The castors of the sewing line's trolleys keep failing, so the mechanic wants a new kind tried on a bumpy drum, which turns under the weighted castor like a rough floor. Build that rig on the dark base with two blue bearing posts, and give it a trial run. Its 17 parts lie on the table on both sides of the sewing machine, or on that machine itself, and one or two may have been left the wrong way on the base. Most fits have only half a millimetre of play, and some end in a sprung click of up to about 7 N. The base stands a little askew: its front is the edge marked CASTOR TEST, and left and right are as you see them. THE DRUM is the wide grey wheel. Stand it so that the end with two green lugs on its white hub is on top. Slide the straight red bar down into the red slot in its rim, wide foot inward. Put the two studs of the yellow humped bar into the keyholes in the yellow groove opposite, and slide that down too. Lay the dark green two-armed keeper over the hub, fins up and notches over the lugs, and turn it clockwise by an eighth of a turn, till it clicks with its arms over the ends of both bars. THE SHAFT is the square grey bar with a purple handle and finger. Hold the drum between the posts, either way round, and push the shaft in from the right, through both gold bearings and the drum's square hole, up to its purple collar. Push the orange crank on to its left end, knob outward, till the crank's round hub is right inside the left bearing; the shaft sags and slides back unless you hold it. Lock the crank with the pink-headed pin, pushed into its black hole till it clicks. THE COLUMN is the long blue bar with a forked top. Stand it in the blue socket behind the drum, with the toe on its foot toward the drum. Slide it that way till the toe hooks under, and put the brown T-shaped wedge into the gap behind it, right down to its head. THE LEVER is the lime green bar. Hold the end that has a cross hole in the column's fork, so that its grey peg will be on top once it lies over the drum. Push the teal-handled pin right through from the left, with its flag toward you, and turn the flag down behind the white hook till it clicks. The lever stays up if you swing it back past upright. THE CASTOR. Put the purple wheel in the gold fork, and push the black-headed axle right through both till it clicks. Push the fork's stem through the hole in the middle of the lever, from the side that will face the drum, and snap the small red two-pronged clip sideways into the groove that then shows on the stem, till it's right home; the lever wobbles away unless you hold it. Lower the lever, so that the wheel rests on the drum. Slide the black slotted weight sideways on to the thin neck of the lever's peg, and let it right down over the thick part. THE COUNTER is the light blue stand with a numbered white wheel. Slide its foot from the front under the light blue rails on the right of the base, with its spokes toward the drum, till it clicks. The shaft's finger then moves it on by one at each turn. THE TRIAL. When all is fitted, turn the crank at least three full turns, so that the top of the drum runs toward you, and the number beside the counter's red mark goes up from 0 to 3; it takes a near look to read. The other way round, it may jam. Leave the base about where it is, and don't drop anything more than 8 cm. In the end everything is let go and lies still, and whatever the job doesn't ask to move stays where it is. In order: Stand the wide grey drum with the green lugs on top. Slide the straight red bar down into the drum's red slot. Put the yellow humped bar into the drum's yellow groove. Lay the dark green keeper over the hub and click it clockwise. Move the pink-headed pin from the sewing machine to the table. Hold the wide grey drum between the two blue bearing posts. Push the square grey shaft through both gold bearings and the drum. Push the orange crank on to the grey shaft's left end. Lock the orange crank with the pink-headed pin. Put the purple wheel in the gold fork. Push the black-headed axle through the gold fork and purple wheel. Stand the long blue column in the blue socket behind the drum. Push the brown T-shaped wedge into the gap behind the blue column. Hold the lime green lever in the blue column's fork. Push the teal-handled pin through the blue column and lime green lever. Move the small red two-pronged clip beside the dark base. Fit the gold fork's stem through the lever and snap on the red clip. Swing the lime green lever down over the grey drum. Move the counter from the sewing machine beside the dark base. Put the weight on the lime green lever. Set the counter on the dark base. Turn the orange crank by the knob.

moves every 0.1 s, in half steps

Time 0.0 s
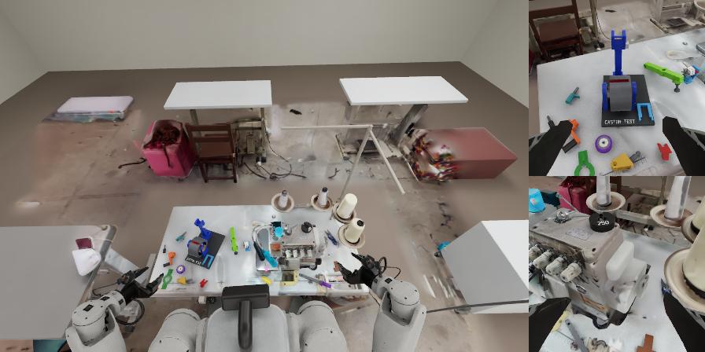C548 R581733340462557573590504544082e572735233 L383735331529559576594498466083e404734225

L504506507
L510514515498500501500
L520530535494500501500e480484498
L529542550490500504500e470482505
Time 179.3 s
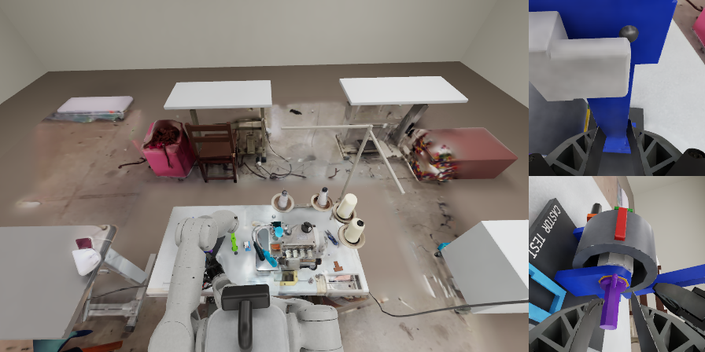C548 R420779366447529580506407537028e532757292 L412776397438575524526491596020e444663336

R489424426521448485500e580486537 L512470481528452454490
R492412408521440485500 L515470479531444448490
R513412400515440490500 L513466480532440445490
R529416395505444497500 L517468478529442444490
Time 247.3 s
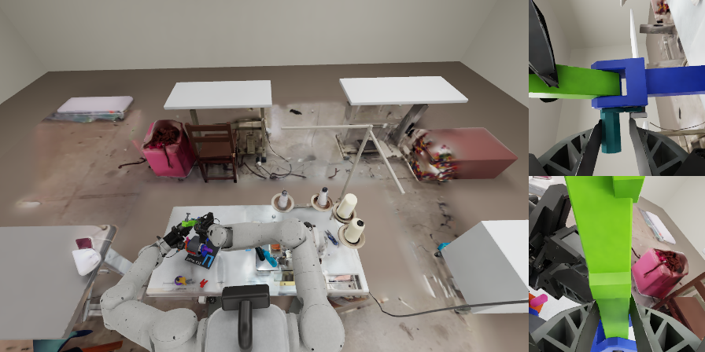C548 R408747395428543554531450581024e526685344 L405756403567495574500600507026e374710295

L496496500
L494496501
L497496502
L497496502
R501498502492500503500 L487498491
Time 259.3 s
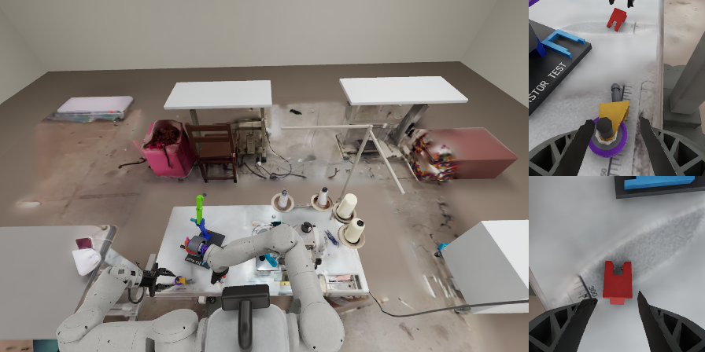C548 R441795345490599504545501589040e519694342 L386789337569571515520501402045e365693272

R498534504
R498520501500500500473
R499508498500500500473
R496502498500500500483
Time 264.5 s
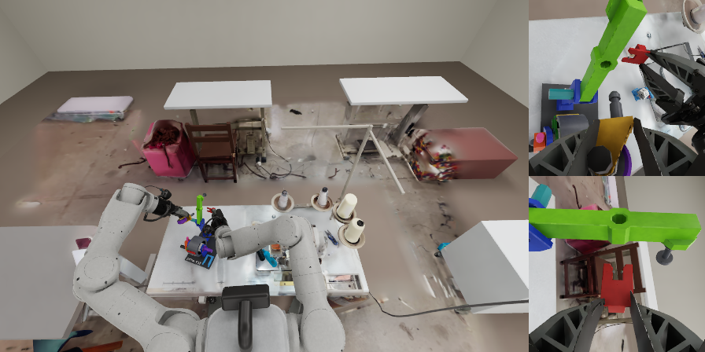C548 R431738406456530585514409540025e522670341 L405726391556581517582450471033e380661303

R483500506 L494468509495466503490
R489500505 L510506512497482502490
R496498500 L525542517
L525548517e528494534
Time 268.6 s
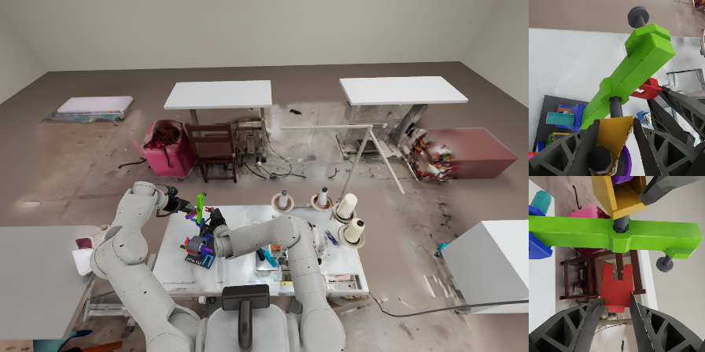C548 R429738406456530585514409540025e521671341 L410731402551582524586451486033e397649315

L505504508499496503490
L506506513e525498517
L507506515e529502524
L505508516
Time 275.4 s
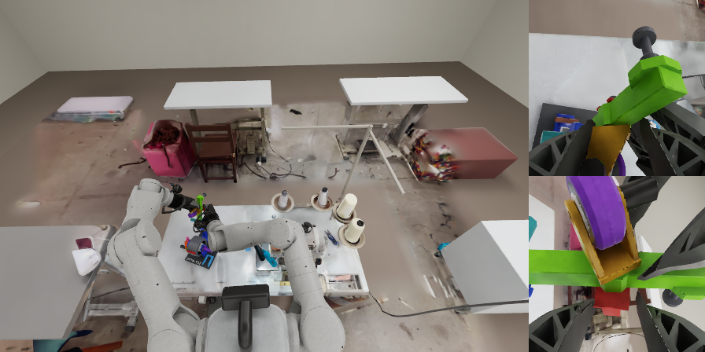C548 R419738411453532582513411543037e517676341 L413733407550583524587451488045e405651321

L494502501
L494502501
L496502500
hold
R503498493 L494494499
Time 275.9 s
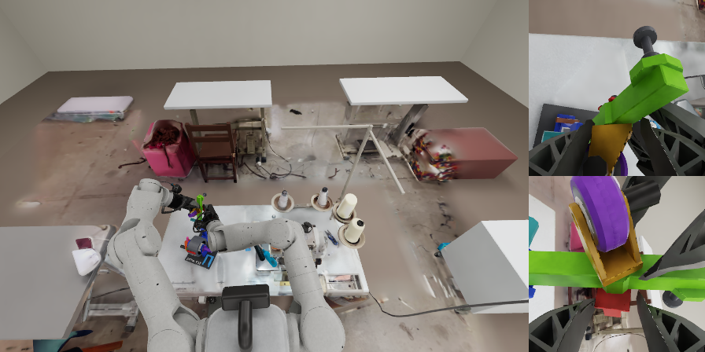C548 R419739411453532582513411543038e517676341 L412733407550583524587451488045e405651321

R507494489 L491486496
R515490474 L483472492
R521486466 L478462490
R518490468 L480466494
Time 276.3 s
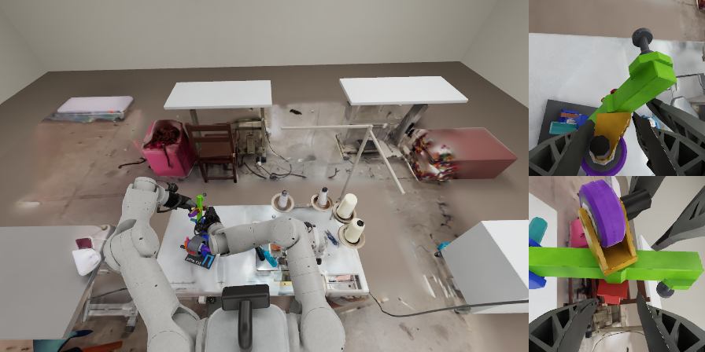C548 R422737406453532582513411543038e520674341 L409729405550583524587452488045e404649320

R511492476e522502505 L486474497e512490500
R507496489e515506505 L493488497e512494504
R501502494 L496496500
R501504497
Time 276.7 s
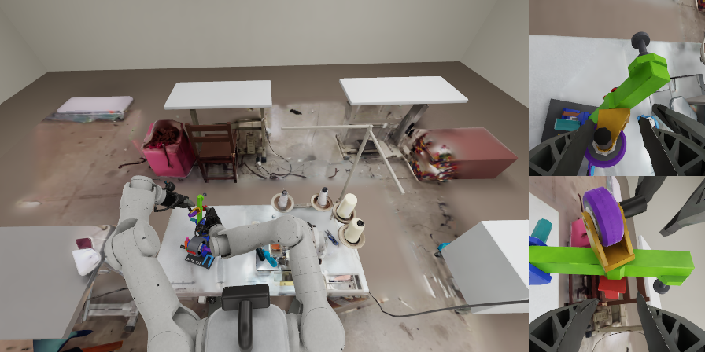C548 R423735404453532582513410543038e523674342 L408726405550583524587452488045e405648320

hold
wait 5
R511496495498500501500 L496490498
R524492492495502503500 L490482495
R552482484489504509505 L485460495503504508500
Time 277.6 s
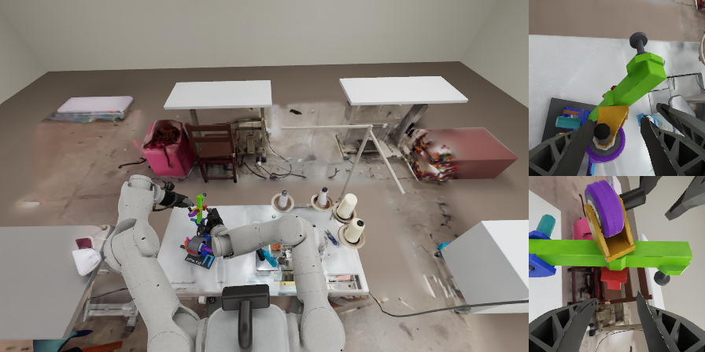C548 R426736403453533582514411544038e525674342 L407725404550583524587452488045e405648320

R572476476486504511505 L482444497505506516500
R599468469481506514506 L515452521513514536500
R612462460477506517500e644494485 L546472540520520554500
R620458458476506518500e656504471 L567486539517522550500
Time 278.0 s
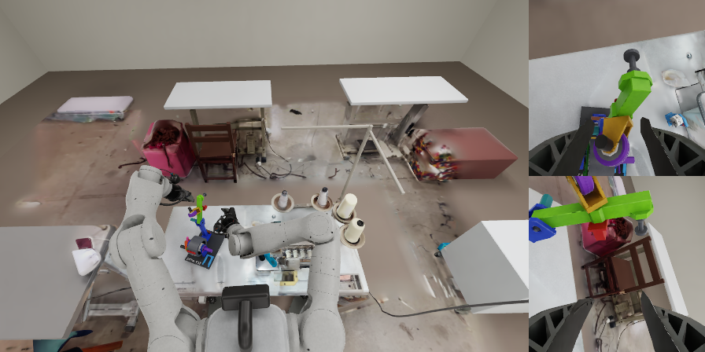C548 R448729397453540578526422556045e551670340 L409718409527592528595480475045e415639317

R620464453473508517500 L560490531514518541500e589468499
R620464453473508517505 L539496521508512528500e565482502
R620460458476508518505e641512416 L524498511504508518500
R621462464476508518505e636526401 L509500506503504508500
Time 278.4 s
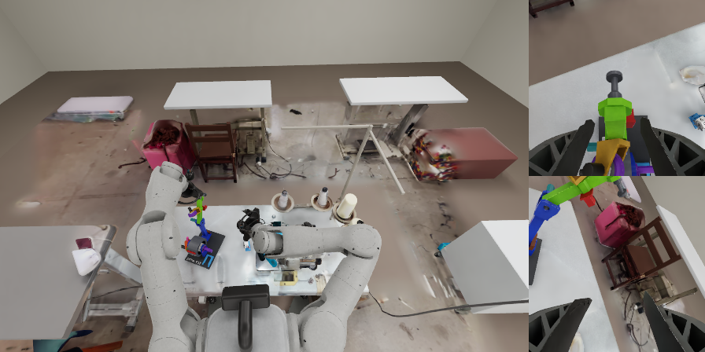C548 R470723389452549573537436567049e577670328 L416717413512594532594499467045e427636317

R623466466476510518500 L506498501
R627466470477512517500
R630468473476512518500
R631474479476514515505
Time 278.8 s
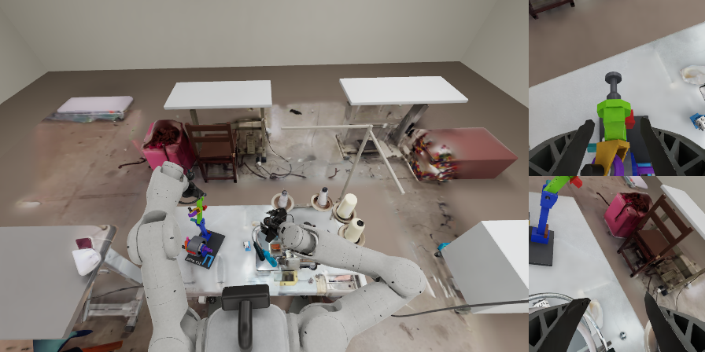C548 R499718382451557566550457575052e600678300 L416717413512594532594499467045e427635317

R633478483475514513505
R632480485476514515505
R637478492476518515500 Le513500501
R637482492474518514500 Le514500503
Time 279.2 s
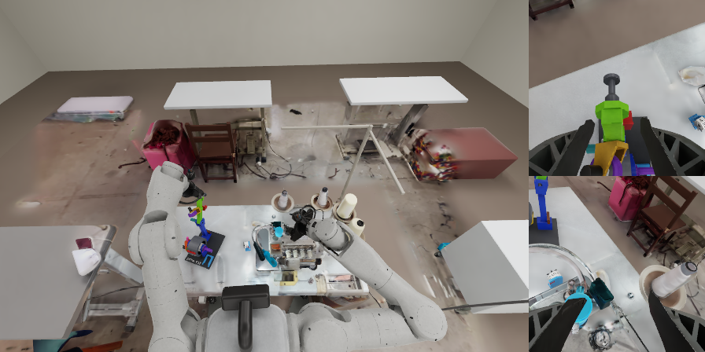C548 R526715377451565558560477576057e607688279 L417717413512594532594500466045e428635317

R638482494476518515500
R637500497476518515505
R634518496474518514505e500498458
R595566504480514510506e499486468
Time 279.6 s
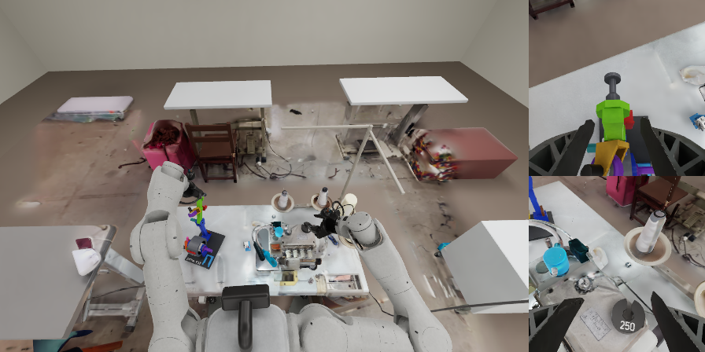C548 R548715376450569553569494573062e607692269 L416717413512594532594500466045e429635318

R563608510485510507500
R523618507489504505500
R500604507
R490572504497500499505
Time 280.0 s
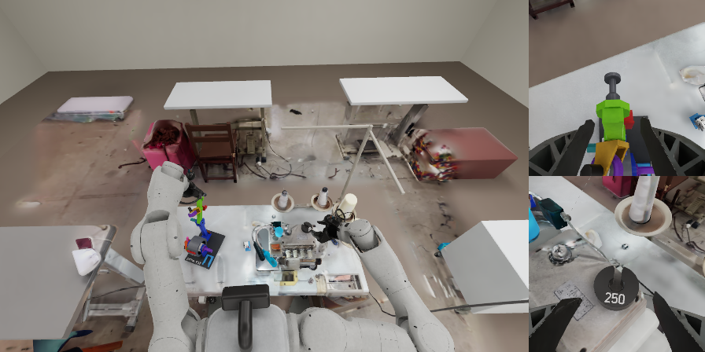C548 R555737379451570551572500570066e607691268 L416717413512594532594500466045e429635318

R494548501497500499505
R496520500
R497508499
R500502500
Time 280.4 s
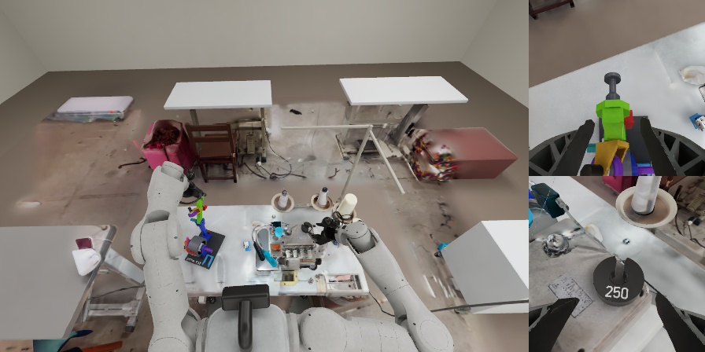C548 R555741379451571550571500570069e607691268 L416717413512594532594500466045e429636318

hold
L500514504
L504526510
L504540514
L506544517
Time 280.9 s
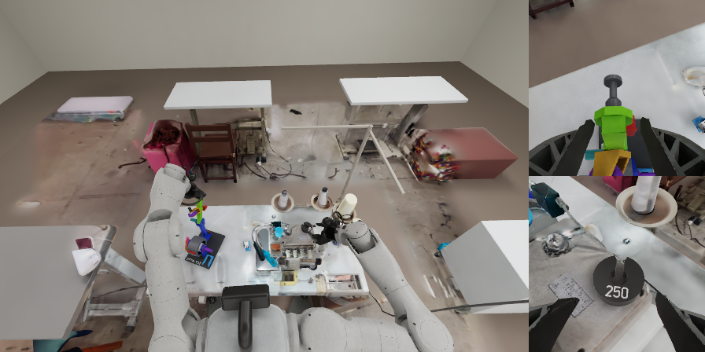C548 R555741379451571550571500570069e607691268 L417721415512594532594499466045e429637320

L506540513
L505532511
L503516508500498500481
L502506503500498500481
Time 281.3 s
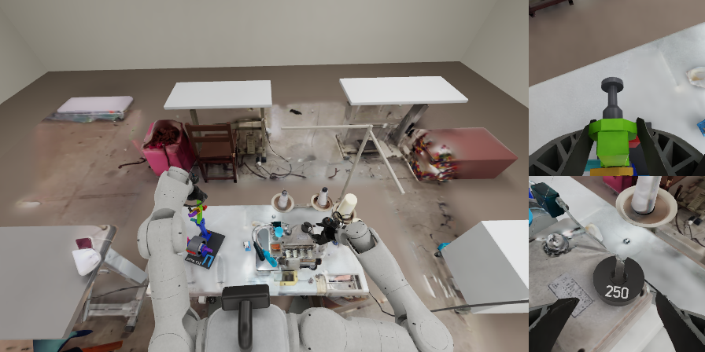C548 R555741379451571550571500570069e607691268 L418728416512594532594499467036e429641323

L501498502501500502489
L500498500501500502493
L500498500500500500493
L498498501500500500493
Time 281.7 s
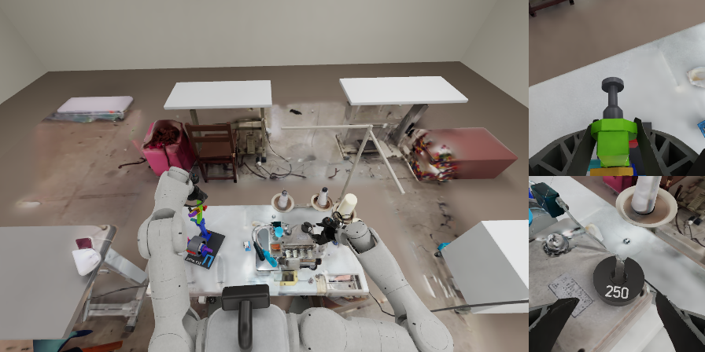C548 R555741379451571550571500570069e607691268 L418728416512594532594500467034e429641323

L499498503
hold
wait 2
L495494489
L493490478
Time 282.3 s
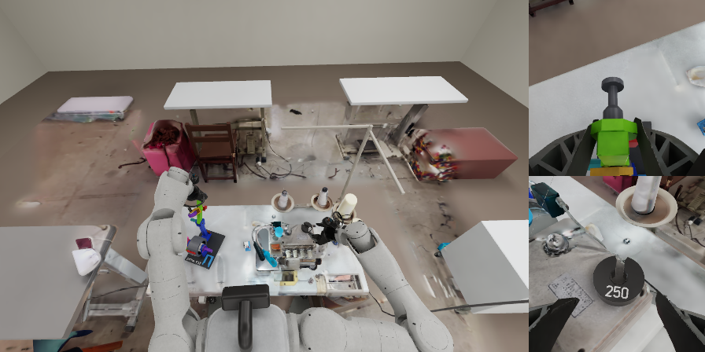C548 R555741379451571550571500570069e607691268 L417728415512594532594499467034e429639321

L483480454
L474476436
L468480423
L468488419e471454435
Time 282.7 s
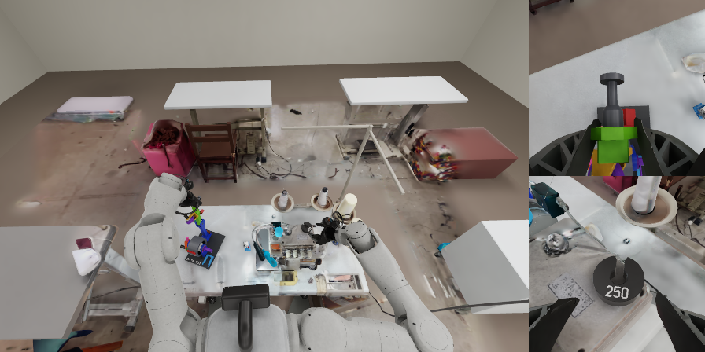C548 R555741379451571550571500570069e607691268 L413724403511594532594500467034e427631312

L470502418e467460436
L473510420
L473522420
L473530420
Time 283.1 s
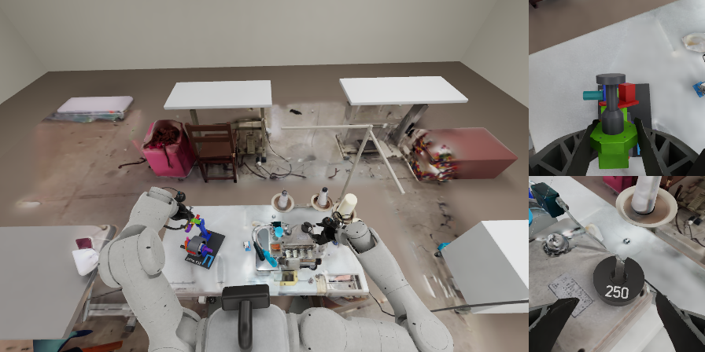C548 R555741379451571550571500570069e607691268 L408726388511594533594500467034e422625302

L476542423
L476550428e468494468
L479558436e463500478
L483562442
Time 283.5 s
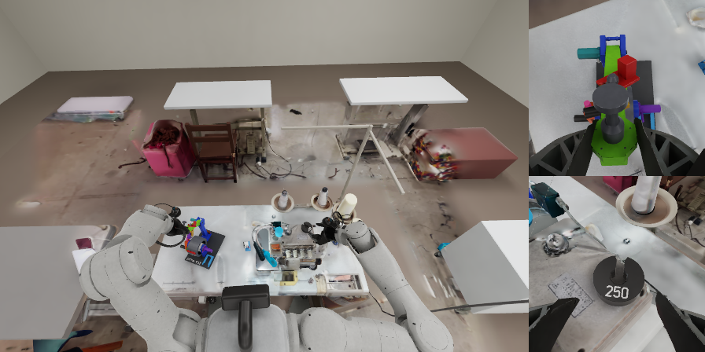C548 R555741379451571550571500570069e607691268 L403735377511594533594501467034e418624296

L485572450
L487578454
L491576463
L495568473
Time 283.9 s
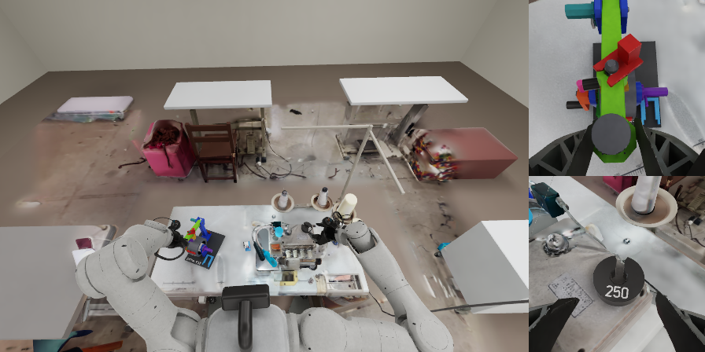C548 R555741379451571550571500570069e607691268 L401748369511594533594500467034e412627298

L497550483
L498536485e479516511
L499526491e483512506
L502524492
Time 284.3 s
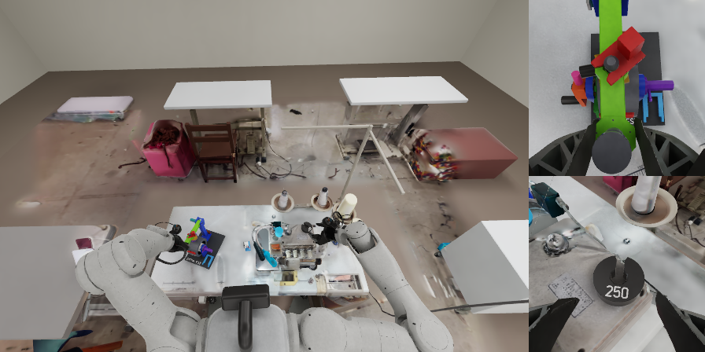C548 R555741379451571550571500570069e607691268 L400756368511594533594500467034e409630301

L500516493
L500510493
L502506492
L502506492
L502506492
L502506492
L502506492
L500506493
L500506493
L500506493
L500506493
L500506493
L500506493
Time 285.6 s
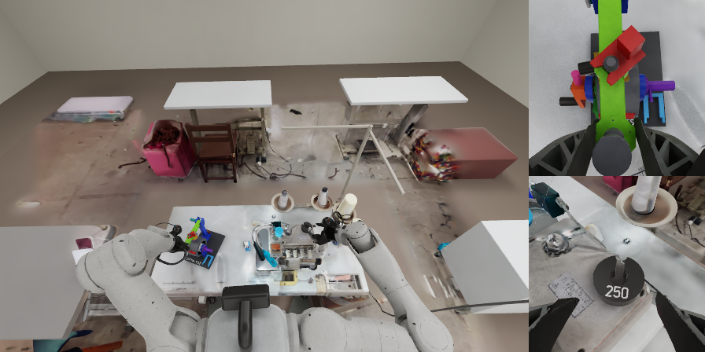C548 R555741379451571550571500570069e607691268 L400757368511594533594500467034e408631302

L501502497500500500514
L500500500500500500514
L500496504501500502510
L498494508
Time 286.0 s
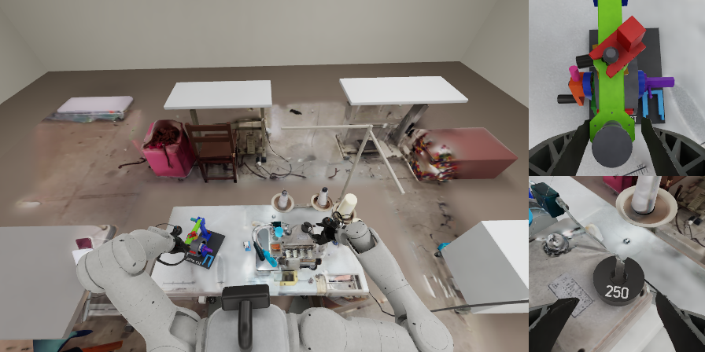C548 R555741379451571550571500570069e607691268 L400757367511594532594500467047e408631302

L500496507
L499496506
L500496507
L500496507
L499496506
L499496503
L499498503
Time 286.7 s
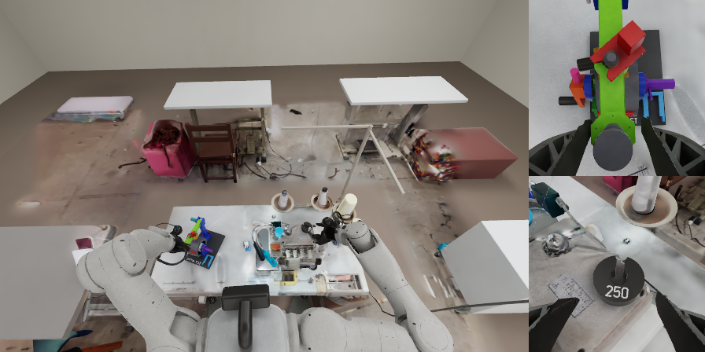C548 R555741379451571550571500570069e607691268 L400757367511594533594501467047e409630302

hold
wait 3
L500488496
R499500498 L497476492
L494452483
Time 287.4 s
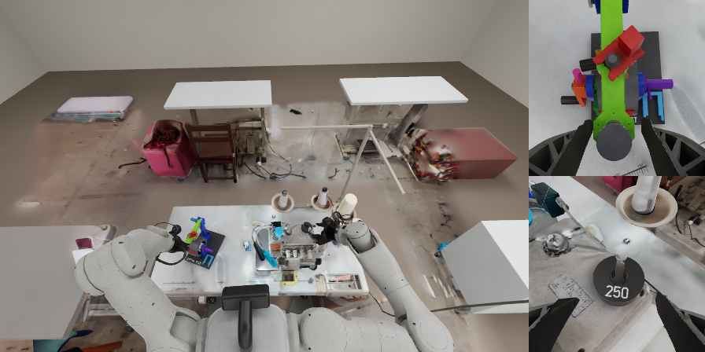C548 R554741379450571550571500570069e607691268 L400754366511594533594501467047e410629300

L492436476
L492442484
L494458490
L497480492
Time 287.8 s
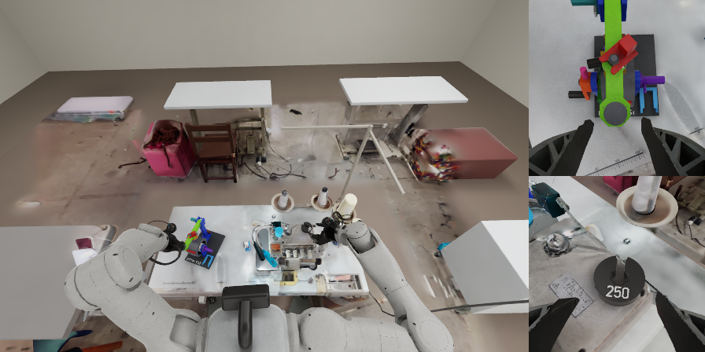C548 R554741378450571550571500570069e607691268 L399745364511594533594501467047e412624292

L500494496
hold
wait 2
L504498502500506500500
L510496508501514502500
